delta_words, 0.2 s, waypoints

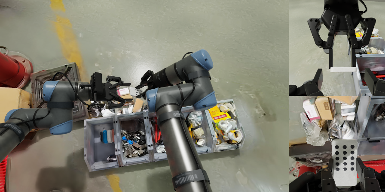R -25 667 261, -72 68 -11, 14 0 -99, 37. L -62 656 255, 92 38 13, 15 -1 -99, 67. Camera 912, 0 94 34, 100 0 0

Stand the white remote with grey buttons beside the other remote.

R right 0 tipaway 0 close 37 L right 6 down 4 away 1 tipaway 0 open 1
